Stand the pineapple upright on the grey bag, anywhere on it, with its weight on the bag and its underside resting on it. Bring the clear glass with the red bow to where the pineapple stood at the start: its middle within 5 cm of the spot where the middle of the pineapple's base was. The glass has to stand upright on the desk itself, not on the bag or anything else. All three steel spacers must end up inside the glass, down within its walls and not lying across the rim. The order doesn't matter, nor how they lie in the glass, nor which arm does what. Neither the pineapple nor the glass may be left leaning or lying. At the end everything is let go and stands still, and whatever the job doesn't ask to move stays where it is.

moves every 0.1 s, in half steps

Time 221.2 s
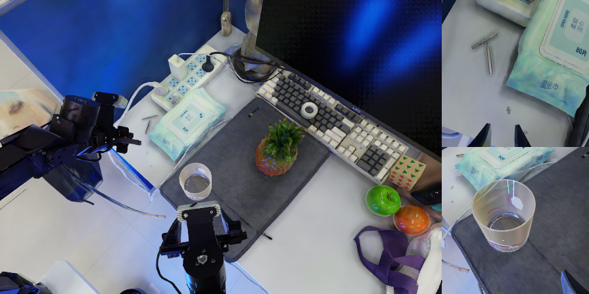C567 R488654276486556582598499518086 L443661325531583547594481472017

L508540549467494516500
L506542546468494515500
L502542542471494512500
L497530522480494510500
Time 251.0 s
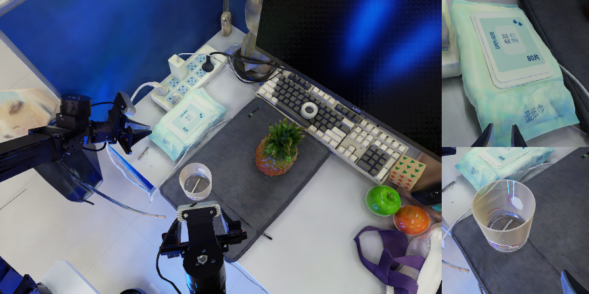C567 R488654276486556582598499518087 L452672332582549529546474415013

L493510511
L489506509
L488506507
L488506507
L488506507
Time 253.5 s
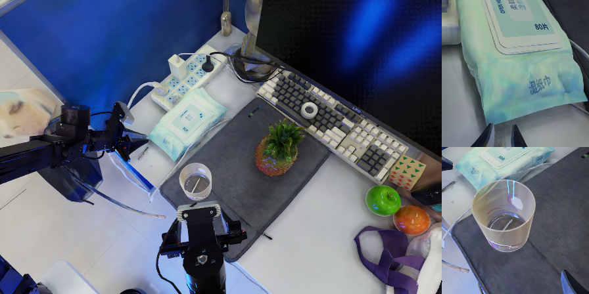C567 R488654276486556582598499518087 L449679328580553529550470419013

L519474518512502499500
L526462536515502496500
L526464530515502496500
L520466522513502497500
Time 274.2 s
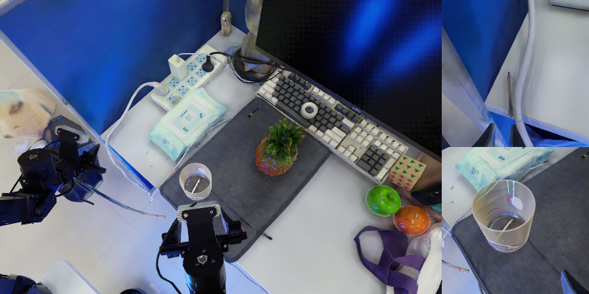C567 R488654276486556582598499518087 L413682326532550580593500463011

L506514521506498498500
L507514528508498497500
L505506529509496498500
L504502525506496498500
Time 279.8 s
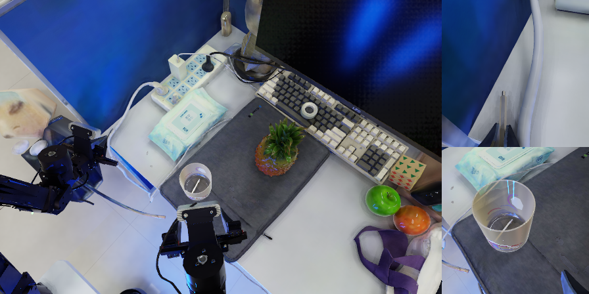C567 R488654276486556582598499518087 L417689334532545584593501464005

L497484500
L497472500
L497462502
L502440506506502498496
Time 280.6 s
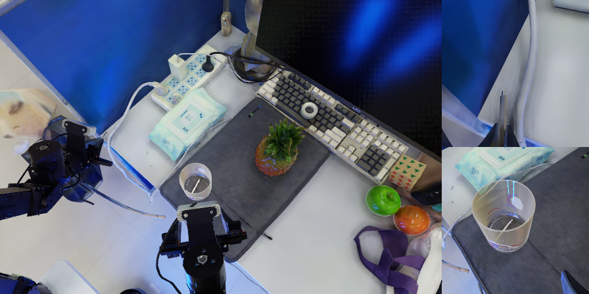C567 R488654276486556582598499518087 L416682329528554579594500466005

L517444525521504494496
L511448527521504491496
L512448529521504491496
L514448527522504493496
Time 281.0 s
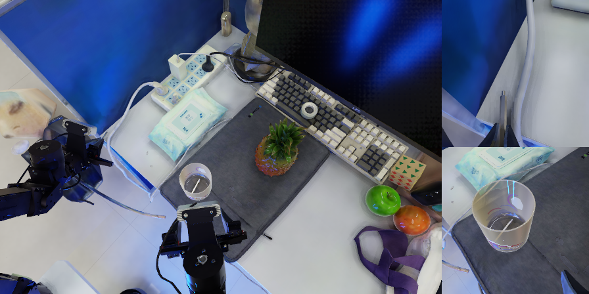C567 R488654276486556582598499518087 L417681329528554579594501466005

L517448528522504493496
L511454524518504494496
L508466517513502494496
L503482508508500497496
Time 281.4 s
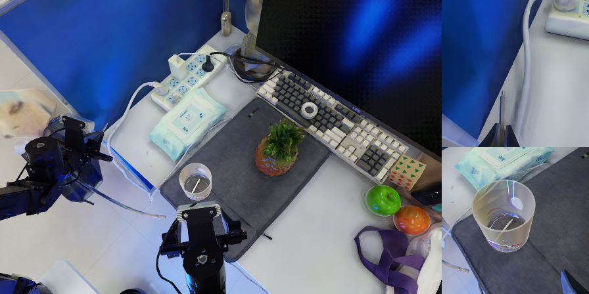C567 R488654276486556582598499518087 L418676332531547583594500465005

L501492504
hold
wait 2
L514492492495502504496
L530486484489502506496
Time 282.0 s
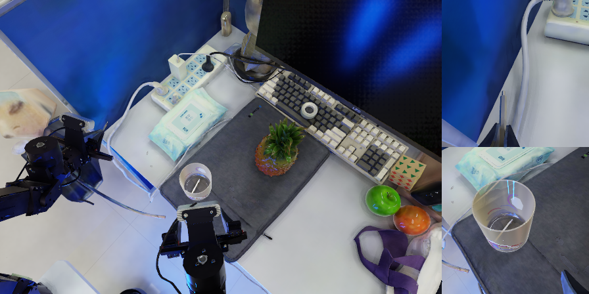C567 R488654276486556582598499518087 L420674332531547582593501464005

L547484473483502508496
L551488465476500509496
L552488462473500511496
L552488462471500512496
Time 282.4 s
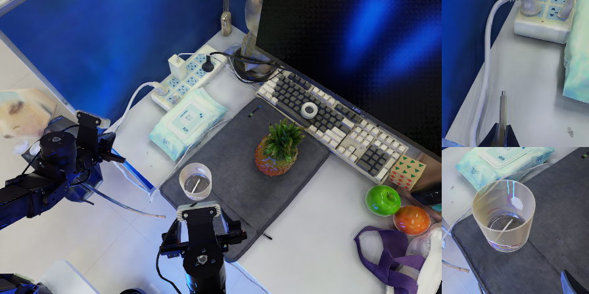C567 R488654276486556582598499518087 L431668327530558576592501462005

L552488459471500512496
L549488459471500512496
L549488459471500512496
L549486459473500511496
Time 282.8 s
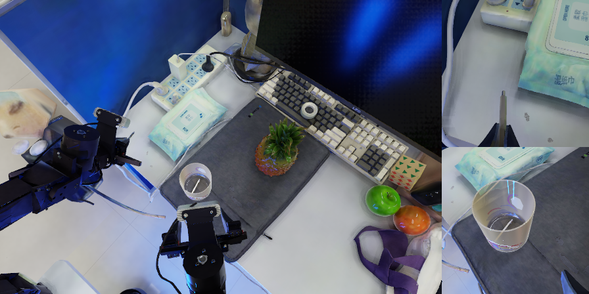C567 R488654276486556582598499518087 L441664321528569567592501460005

L549488459474500513496
L547490460473500514496
L547490460471500515496
L547488460471500515496
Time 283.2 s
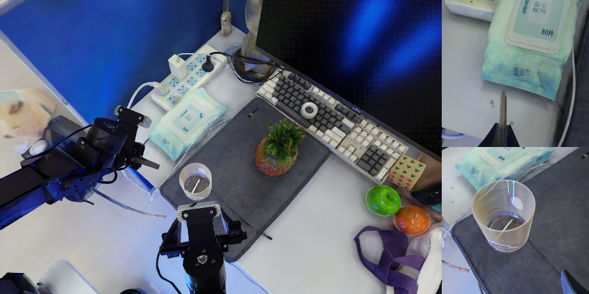C567 R488654276486556582598499518087 L454658314525580554591500458005

L545488457474500515496
L545488457474500515496
L545488457474500515496
L545486457474500515496
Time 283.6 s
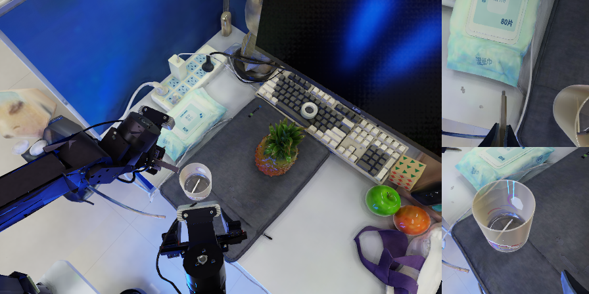C567 R488654276486556582598499518087 L465654308521588542590500456005

L545488457474500515496
L547492456472500517496
L547500453472500517496
L548502452472502517496
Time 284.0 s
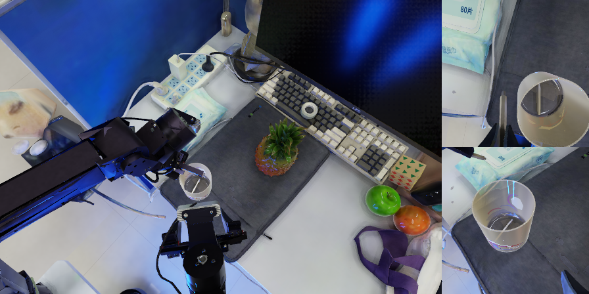C567 R488654276486556582598499518087 L477650301515595529589500455005

L544512453471502515496
L543522454470502516496
L521548465469500519496
L501564476474500518496
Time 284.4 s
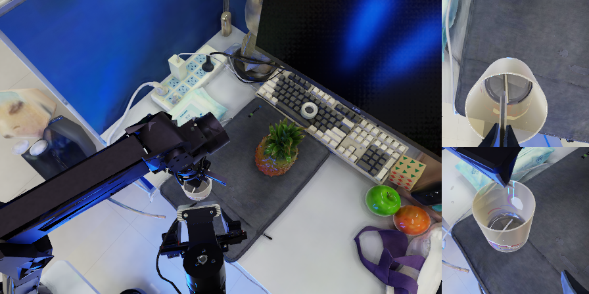C567 R488654276486556582598499518087 L486656295508599513589499454005

L490548485481500515496
L491538492485500510496
L491536492486500508496
L489540493487500510496
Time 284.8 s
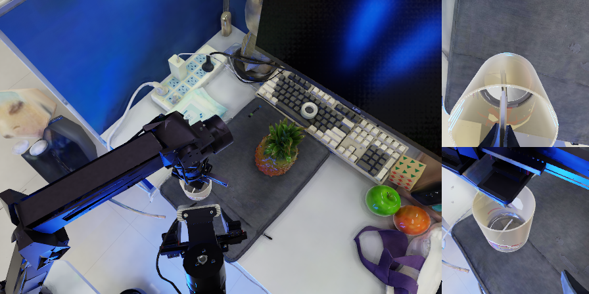C567 R488654276486556582598499518087 L486663295504600504589499455005

L489534493489500509496
L491524492492502506496
L492520493492502506496
L492520493492502506496
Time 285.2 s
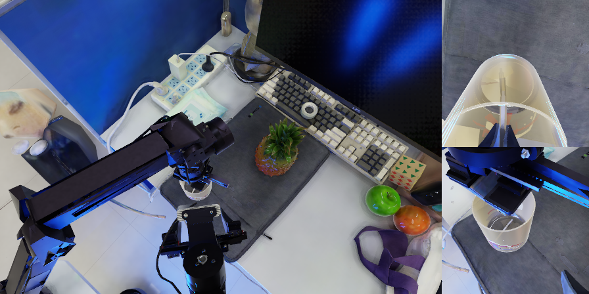C567 R488654276486556582598499518087 L486667295502600501590498456005

L489522493491502507496
L489520493492502506496
L491520492492502506496
L491516492493502508496
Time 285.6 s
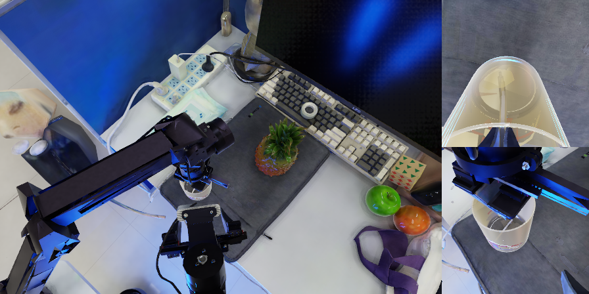C567 R488654276486556582598499518087 L485670295501600498590498456005

L491512492495502507496
L489506493497502505496
L491502495497502505496
L491502495497502505496
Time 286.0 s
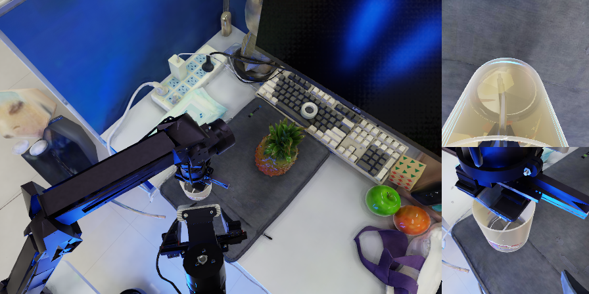C567 R488654276486556582598499518087 L485671295500600498590499456005

L489502493497502505496
L492504493
L495504497
hold
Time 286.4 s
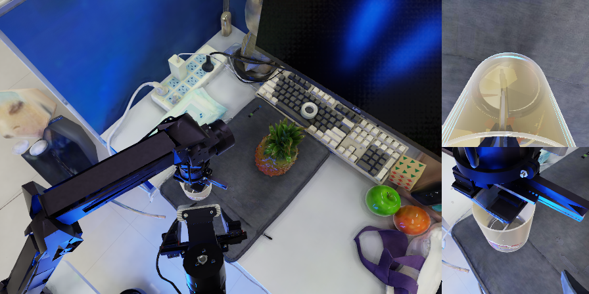C567 R488654276486556582598499518087 L484671294499600496589500455005

hold
hold
hold
L500500500500500500514
L500500500500500500507
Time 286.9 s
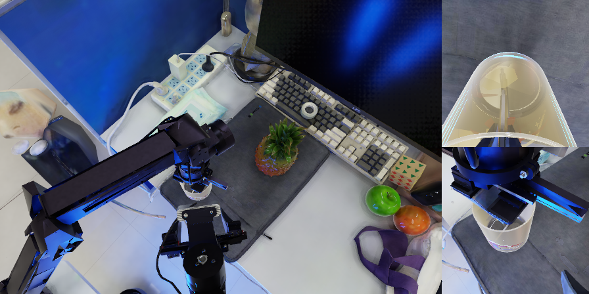C567 R488654276486556582598499518087 L484671294498600496589500455010

hold
hold
hold
hold
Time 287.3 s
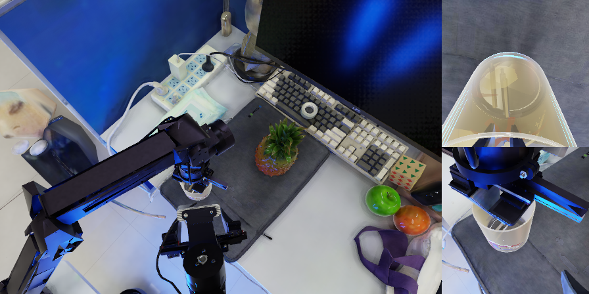C567 R488654276486556582598499518087 L484671294498600496589500455011

hold
L500486500505500496500
L501474502511500494500
L504442505523500487500
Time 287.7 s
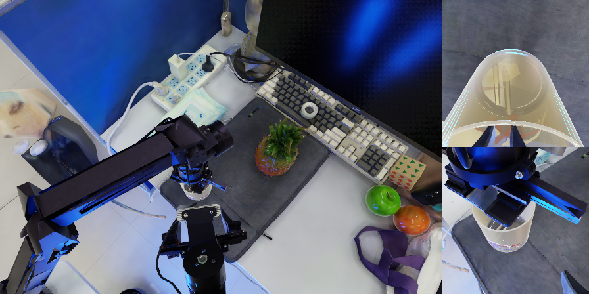C567 R488654276486556582598499518087 L484669294499600499589500454011

L507420505532500482500
L480412516535500480500
L451418528537500479500
L427422540538502480500
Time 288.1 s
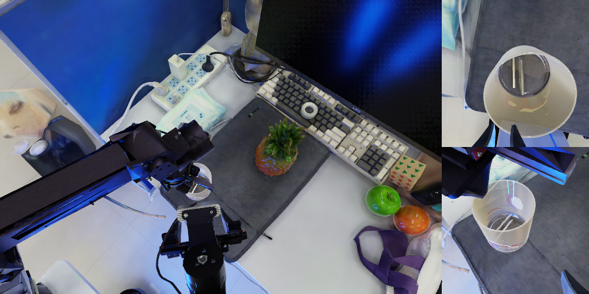C567 R488654276486556582598499518087 L477655295510598519588500453011

L420424548538502480500
L423430545535504480500
L427432540534506481500
L446448532526506485500
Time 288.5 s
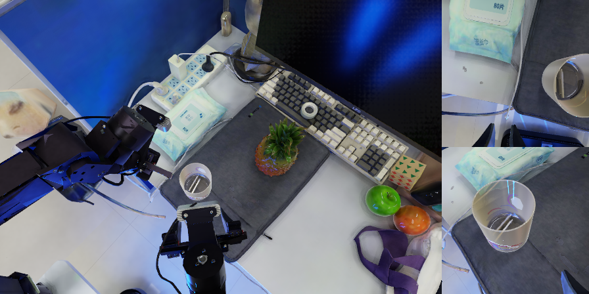C567 R488654276486556582598499518087 L461643302521590537588500452011

L464460526520504490500
L488480514511504494500
L501488507506502495500
L507492502
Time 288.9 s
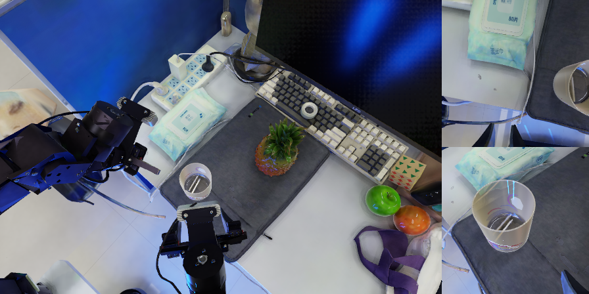C567 R488654276486556582598499518087 L457640304523588542587500451011

L505492503
L505492503
L505492503
L504494502
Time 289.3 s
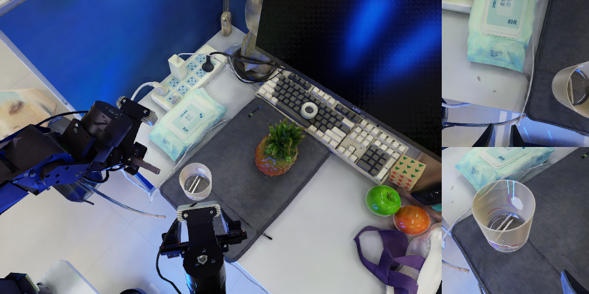C567 R488654276486556582598499518087 L458640304524587543587500451011

L503496500
hold
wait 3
R497508515
R494518531
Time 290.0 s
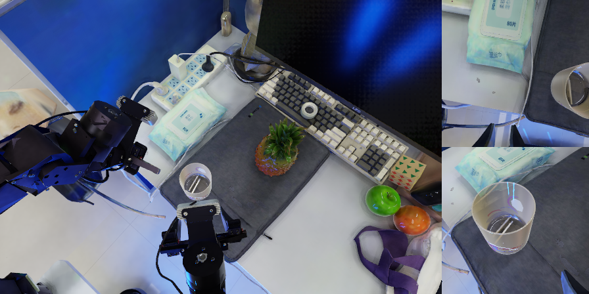C567 R488654277486556582598499518087 L458639304525587543587499451011

R490532549
R489540557
R489540560
R489538560
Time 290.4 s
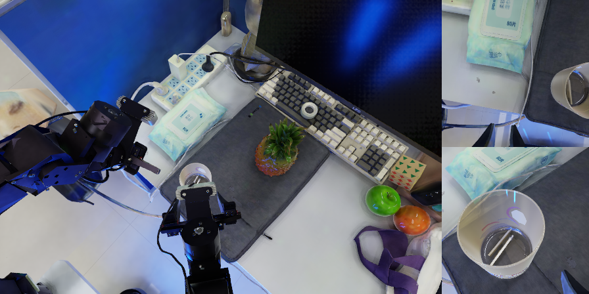C567 R486662288486557581598499518087 L458639304525587543587499451011

R489534557
R491534553
R495522532
R496520524
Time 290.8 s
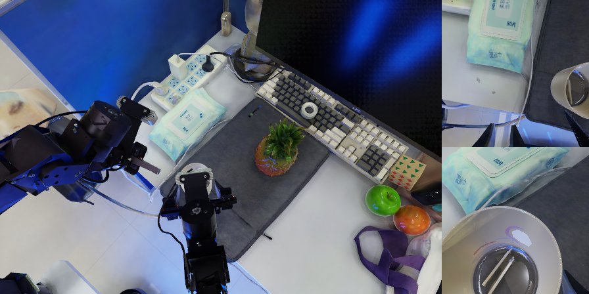C567 R484667296486556582598499518087 L458639304525587543587499451011

R495518527
R496518521
R498514507497498500479
R500504500499498498479
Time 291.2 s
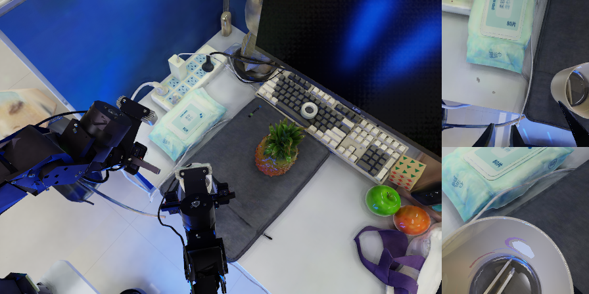C567 R483670299486556581598499518077 L458639304525587543587499451011

R498500501500498500488
R498500501500498500490
R498500501500498500490
R498500501500500500490
R500486500
R500470500
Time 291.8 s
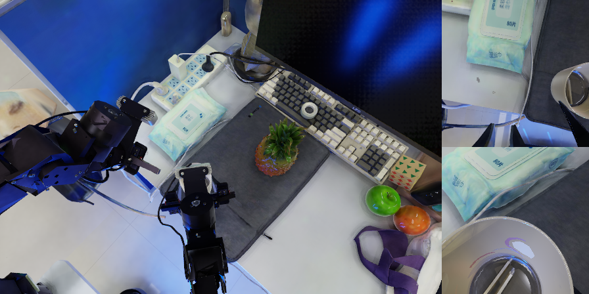C567 R483670299485557581598499519077 L458639304525587543587499451011

R500460500
R501450502
R501452504
R499460506508500501490
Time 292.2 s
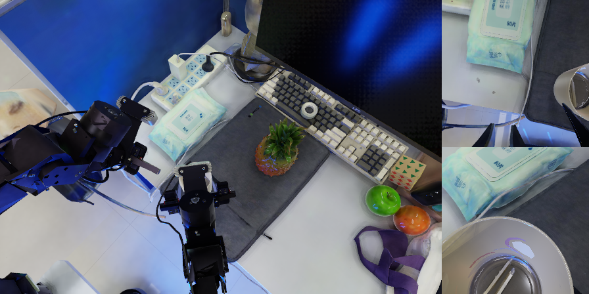C567 R484667298486559579598499519077 L458639304525587543587499451011

R499470506507500502490
R499474506506500501490
R499474506506500501490
R501472507508500501490
